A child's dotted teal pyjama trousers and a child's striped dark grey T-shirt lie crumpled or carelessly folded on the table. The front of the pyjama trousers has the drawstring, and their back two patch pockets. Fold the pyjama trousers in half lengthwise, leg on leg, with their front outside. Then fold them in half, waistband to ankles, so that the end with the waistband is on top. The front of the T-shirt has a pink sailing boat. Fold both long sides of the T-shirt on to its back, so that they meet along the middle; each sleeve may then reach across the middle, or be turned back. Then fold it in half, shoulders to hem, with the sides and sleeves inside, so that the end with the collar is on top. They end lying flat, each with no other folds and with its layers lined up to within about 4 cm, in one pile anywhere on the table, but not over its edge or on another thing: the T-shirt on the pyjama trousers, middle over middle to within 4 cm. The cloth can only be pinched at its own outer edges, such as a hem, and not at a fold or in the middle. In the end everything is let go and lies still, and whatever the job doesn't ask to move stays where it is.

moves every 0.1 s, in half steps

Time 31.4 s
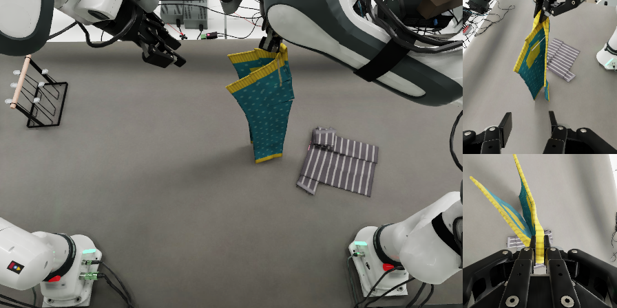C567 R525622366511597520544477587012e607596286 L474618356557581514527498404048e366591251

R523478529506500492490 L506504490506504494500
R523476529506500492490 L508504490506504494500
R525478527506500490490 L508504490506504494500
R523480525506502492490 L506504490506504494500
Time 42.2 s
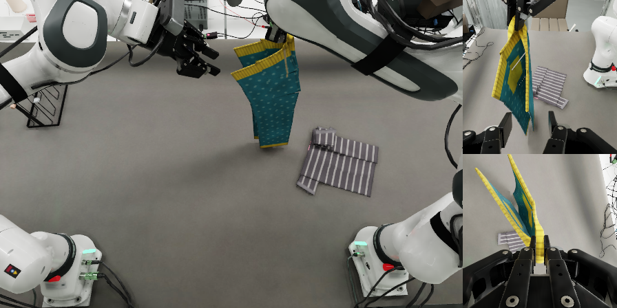C567 R529619370516596523541472587012e605597288 L493631361576565504507498400048e371590262

L561540524504506490500
L553530522504504492500
L551524522504502494500
L543516519504502494500
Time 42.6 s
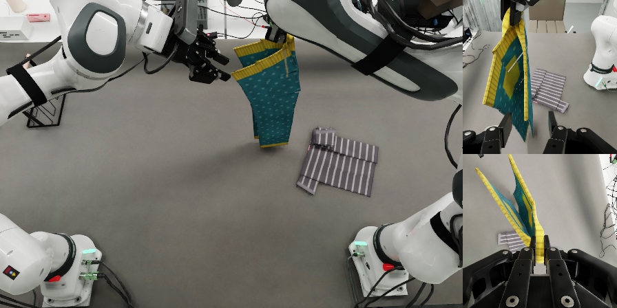C567 R529619370516596523541472587012e605597288 L500637361578563502504498400048e374591266

L541514519504502496500
L537514519
L535514519
L535516519
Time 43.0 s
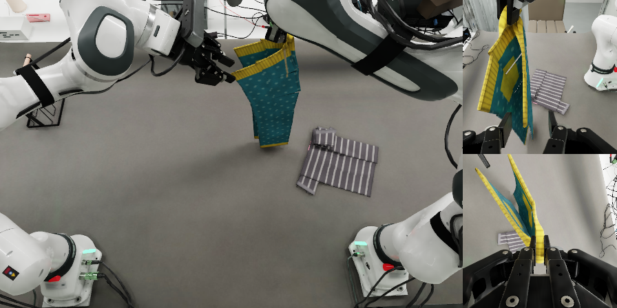C567 R529619370516596523541472587012e605597288 L502639361578563502504499400048e375591267

L533514519
L533514519
L533512519
L529510519
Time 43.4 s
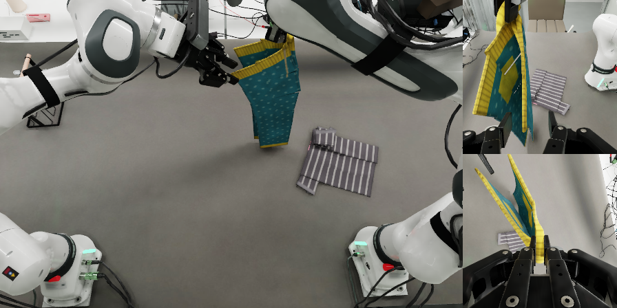C567 R529619370516596523541472587012e605597288 L505641362578563502504499400048e377591269

L525506519
L521504519502500494460
L519502519502500494460
L519502519502500496460
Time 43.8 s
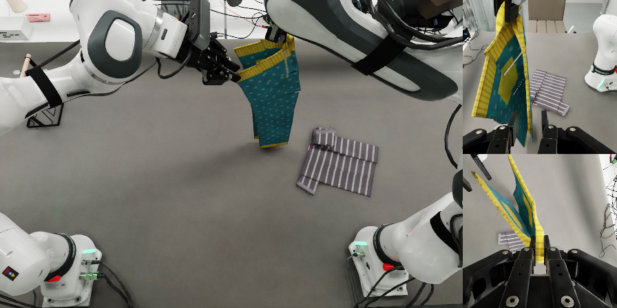C567 R529619370516596523541472587012e605597288 L505641362578563502504498400031e377591269

L517504519504502496469
L518504517502502496486
L512504512502500498488
L506502508500500498488
